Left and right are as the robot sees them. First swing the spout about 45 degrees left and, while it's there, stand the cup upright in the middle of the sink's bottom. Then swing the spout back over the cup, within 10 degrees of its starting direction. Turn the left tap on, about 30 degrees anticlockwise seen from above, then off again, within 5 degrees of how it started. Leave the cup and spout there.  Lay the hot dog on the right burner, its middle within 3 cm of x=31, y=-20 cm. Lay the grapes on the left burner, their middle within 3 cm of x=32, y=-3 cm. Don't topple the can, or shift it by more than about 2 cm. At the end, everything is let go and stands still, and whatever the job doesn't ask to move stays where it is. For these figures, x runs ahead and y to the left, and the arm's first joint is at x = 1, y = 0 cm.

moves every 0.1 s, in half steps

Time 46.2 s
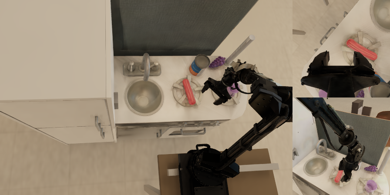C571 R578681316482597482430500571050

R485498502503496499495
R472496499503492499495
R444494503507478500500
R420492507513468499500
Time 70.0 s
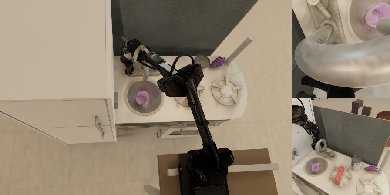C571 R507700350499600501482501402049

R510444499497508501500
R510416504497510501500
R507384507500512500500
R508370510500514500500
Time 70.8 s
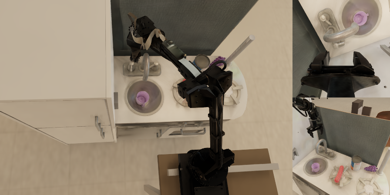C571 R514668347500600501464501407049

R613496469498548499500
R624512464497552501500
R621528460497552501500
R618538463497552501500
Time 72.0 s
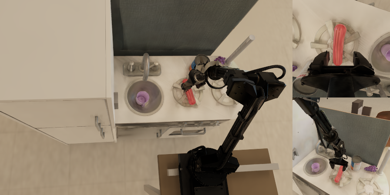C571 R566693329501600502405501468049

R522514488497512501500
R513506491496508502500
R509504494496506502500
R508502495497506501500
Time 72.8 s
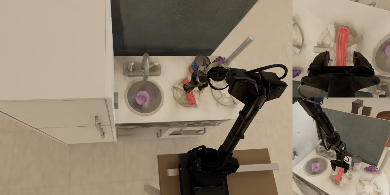C571 R568694328501600502404501472049

hold
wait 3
R500510504
R498520511
R497538508
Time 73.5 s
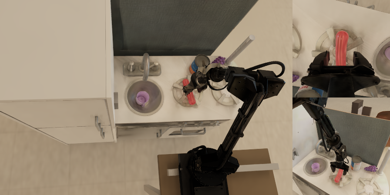C571 R568698327500600499404500473049

R497550508
R498544503500498500486
R498532503500498500486
R499514506502498501472
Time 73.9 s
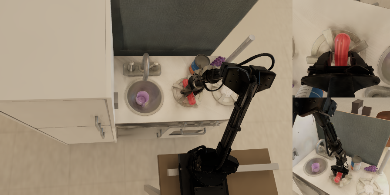C571 R568705327500600499403500474033

R497504505502498501478
R499500506503498499488
R499498506503498499492
R499498506501498498492
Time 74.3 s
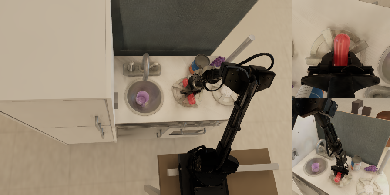C571 R568706327500600499403499474025

R499500506501498498492
R500488500
R501476494
R515466495
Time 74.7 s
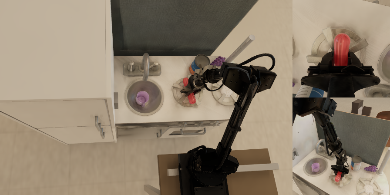C571 R568704328500600500403500475025

R526454504
R530464509
R529474511
R517486506
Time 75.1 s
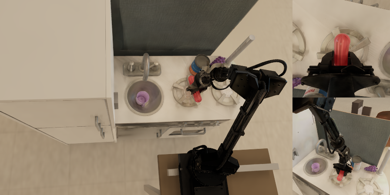C571 R572699328499600499403499475025

R508492505
R505494503
R503494502
R503496502
R503496502
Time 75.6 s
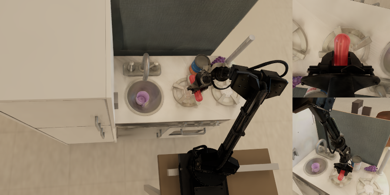C571 R572698328500600500403500475025

R503496502
hold
hold
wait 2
R510504499
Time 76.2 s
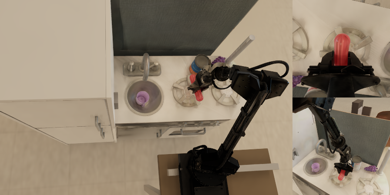C571 R573698328500600500403500475025

R523506498
R554506501500500500490
R580504505
R607504506499502502490
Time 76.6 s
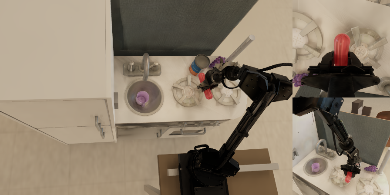C571 R585697331500600502404501471025

R624508505
R618510503499504502490
R603512501
R568530500
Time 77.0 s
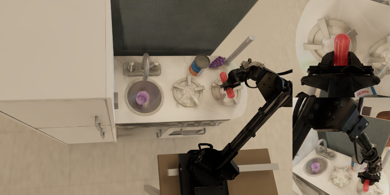C571 R607698333500600502404501471025

R543548503
R515550498
R500540496
R498522496
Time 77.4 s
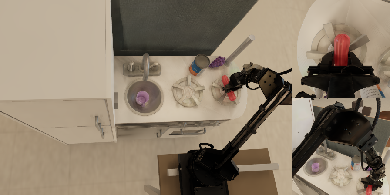C571 R610705332499600500404499472025

R498510499
R498506499
R500506500
R498506499
R498506499
R500504500
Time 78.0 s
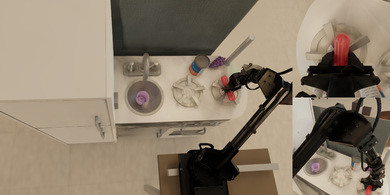C571 R610705332499600500404499472025

R498504499
hold
R500502500498498499526
R500500500498498499526
R498484496500500500518
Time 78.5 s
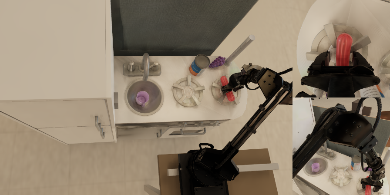C571 R610706332499600500404499471047

R493468493
R490444501500506500500
R490422515503512499500
R487434539507536497500
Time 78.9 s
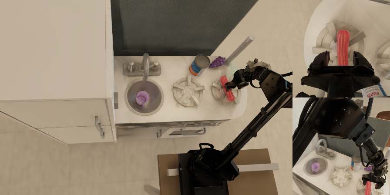C571 R610696333500600501402500480049

R486454557508558498500
R476480565508566498500
R474498564510570499500
R472502563511570502500
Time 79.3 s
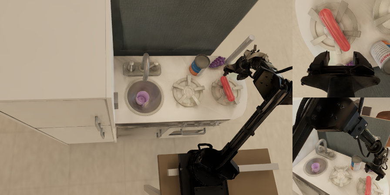C571 R607692345503600507405501532049

R472502563510570504500
R474500564508570505500
R475500562510570506500
R475512560510566506500
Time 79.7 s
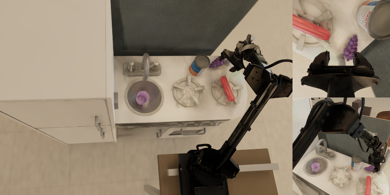C571 R604692357506599514436493577049

R476520561510562506500
R480528539504538505500
R485532517501514503500
R491520504
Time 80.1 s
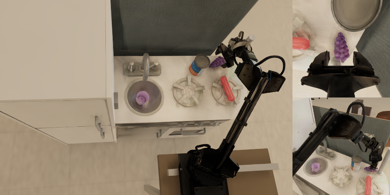C571 R601698363506599515457489590049

R494504501
R493496503
R495496504
R495496504
R493496503
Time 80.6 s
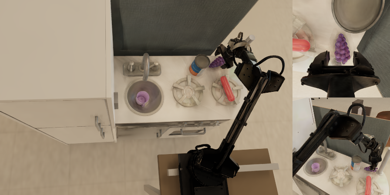C571 R601699363505599515458489590049

R496496502
R496498502
hold
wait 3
R502512501
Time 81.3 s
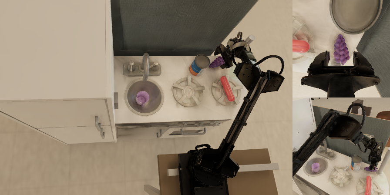C571 R601698364505599515458489590049

R501526503
R500546504
R502562504
R501554503
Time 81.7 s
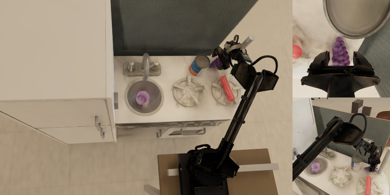C571 R601706365505599515458489590049

R499540502
R502520501500500500473
R500508500500500500473
R500504500500500500484
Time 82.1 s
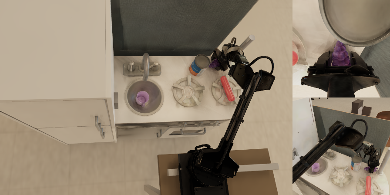C571 R601710365505599515458489590037

R500502500500500500486
R498502499500498500486
R500502500500500500486
R499486497
R497470493
R493452489
R489432488
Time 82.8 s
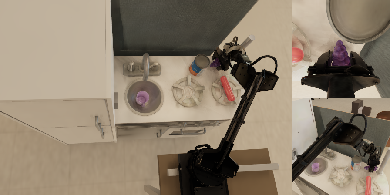C571 R601705364505599515458489590037

R484444488
R480464487
R486484492
R493492496
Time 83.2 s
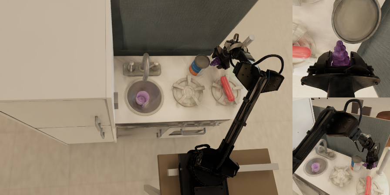C571 R598699362505599514458489590037

R498494499
R500494500
R500496500
R500496500
R500496500
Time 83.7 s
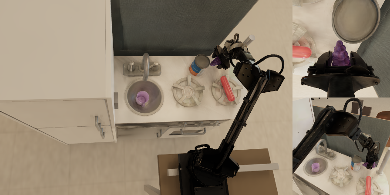C571 R598698362505599514458489590037

hold
hold
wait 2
R501486498
R500474496
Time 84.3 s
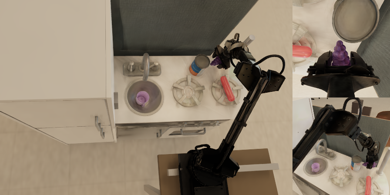C571 R598697362505599515458488590037

R496444495
R496418495500498500490
R479424477496490500490
R462440462496484500490
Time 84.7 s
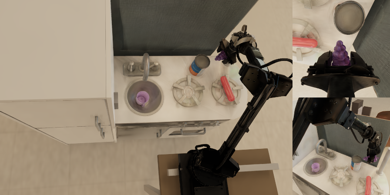C571 R595683359505599515456489589037

R435470438488476500490
R417488422486468500490
R406498413485464502490
R401502412486464503490
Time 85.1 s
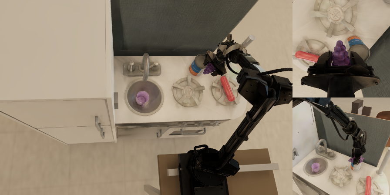C571 R579681342502600504439498579037

R419528426491470504490
R438554440493474503490
R462570460492484502490
R479574477494492501490
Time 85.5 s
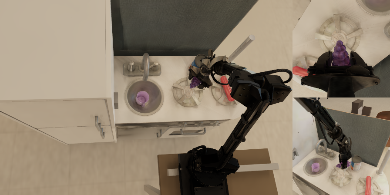C571 R569690333501600503428499570037

R492576490494496501490
R497572498494498501490
R499556502
R500540500
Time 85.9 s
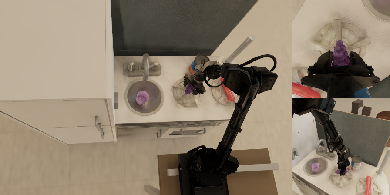C571 R568702331501600500428501569037

R498522499
R499510502
R499504502
R499504502
R499504502
R500506500
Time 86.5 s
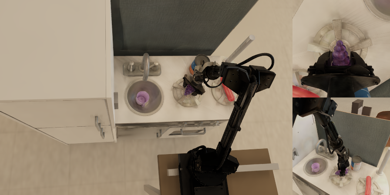C571 R568704331501600500428501569037

R499504502
hold
hold
hold
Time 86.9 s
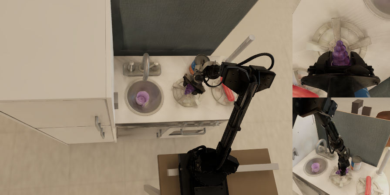C571 R568704332500600500428500569037

R498502496
R499502497
hold
R499502497500500500514
R499500497500500500514
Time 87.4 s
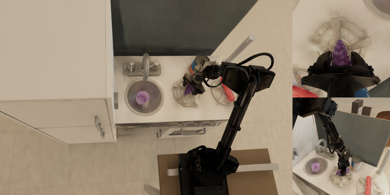C571 R568704332500600500427500569043

R500488493498500499510
R501470494
R503450495
R504428500
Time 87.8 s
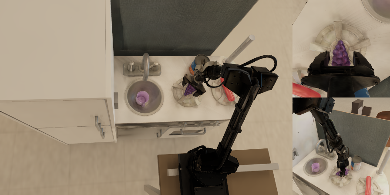C571 R567700331500600499427501569049

R509408494
R510394485
R511404479
R509420478
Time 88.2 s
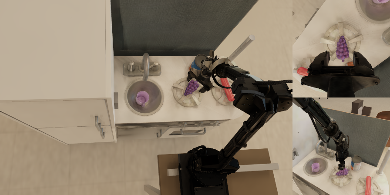C571 R567682328500600500427500568049

R508446479
R507462488
R509480494
R509490496
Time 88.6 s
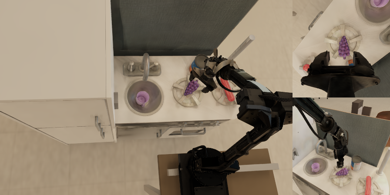C571 R567676326500600501427499568049

R509494496
R509494496
R509494496
R509494496
R506494499
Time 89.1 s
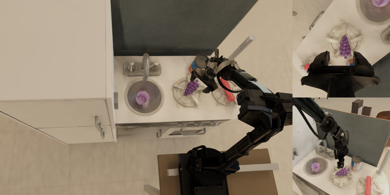C571 R568676325500600501427500568049

R503498499
hold
hold
hold
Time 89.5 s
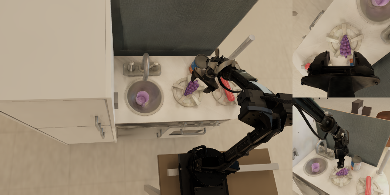C571 R568676325500600501427500568049

hold
hold
hold
hold
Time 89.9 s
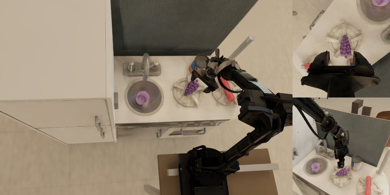C571 R568676325500600501427500568049

hold
hold
hold
hold
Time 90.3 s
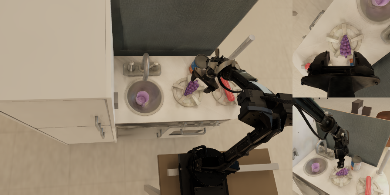C571 R568676325500600501427500568049

done
